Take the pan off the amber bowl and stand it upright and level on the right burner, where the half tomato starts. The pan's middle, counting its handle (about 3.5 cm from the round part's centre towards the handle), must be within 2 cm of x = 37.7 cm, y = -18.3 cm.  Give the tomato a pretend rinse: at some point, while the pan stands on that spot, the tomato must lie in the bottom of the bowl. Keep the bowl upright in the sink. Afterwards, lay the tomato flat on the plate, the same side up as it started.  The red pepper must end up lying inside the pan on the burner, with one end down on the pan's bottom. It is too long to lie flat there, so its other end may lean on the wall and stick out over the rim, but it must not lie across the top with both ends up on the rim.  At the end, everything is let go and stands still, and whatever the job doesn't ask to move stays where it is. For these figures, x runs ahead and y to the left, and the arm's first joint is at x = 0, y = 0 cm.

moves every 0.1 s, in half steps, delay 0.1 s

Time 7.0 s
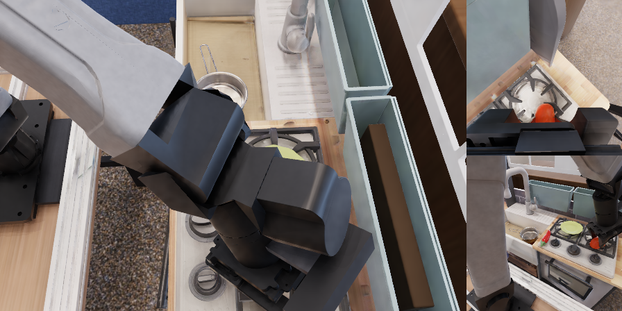C563 R504622274535589471437499423036

R499502502500500500490
R498480503
R494460506
R493446507
R491432506
R499434502
R506444499497502493490
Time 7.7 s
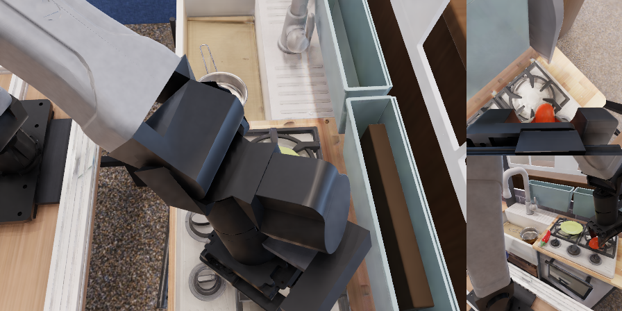C563 R502620274532590472437499422036

R503460499
R502468501
R503468499
R506468499
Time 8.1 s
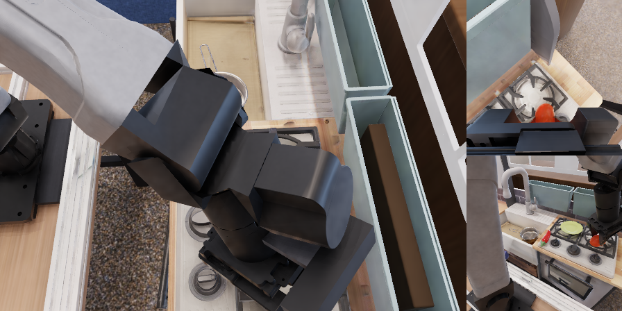C563 R502618275533590472437499422036

R507470497
R507476497
R503488499
hold
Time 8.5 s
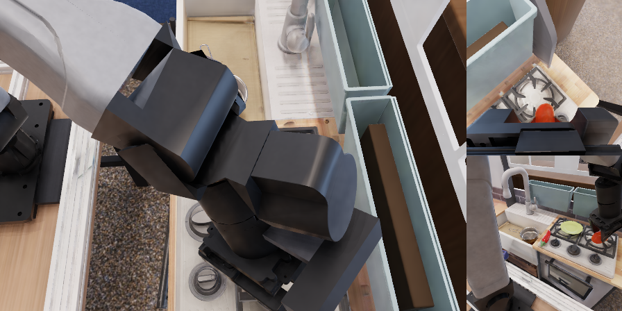C563 R502614274535589471437500423036

R499504502
hold
hold
hold
